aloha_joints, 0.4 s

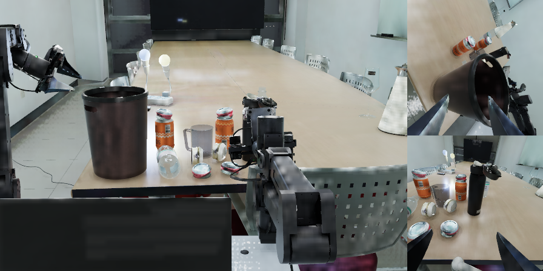R joints 3 1 2 -6 1 -4, 244 -295 135, 99 3 -13, 4 -100 6, 89. L joints 12 106 107 -70 59 14, 413 241 271, 36 -80 -48, -39 -59 70, 53. Camera -854 -151 488, 96 0 -29, 0 -100 -1
[0.207, 1.851, 1.865, -1.223, 1.035, 0.238, 0.59, 0.047, 0.026, 0.028, -0.106, 0.013, -0.067, 1.00]

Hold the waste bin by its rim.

[0.144, 1.836, 1.784, -1.051, 1.021, 0.136, 0.58, 0.047, 0.026, 0.028, -0.106, 0.013, -0.067, 1.00]
